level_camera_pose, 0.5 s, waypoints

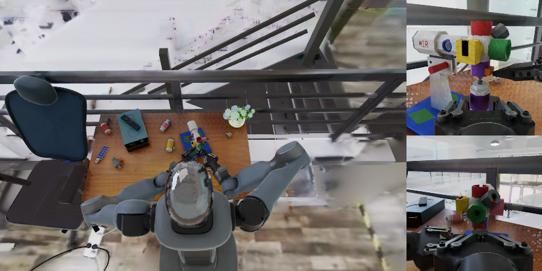R -12 1246 589, -51 21 83, 85 0 52, 0. L -30 1296 613, 60 24 76, 78 1 -62, 34. Camera 1370, 0 88 48, 100 0 0
R497812397449521583585500552000 L493824403560524576578501438034

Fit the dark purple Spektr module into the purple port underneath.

R497811397449521583585500553000 L493822403560524576578501438000
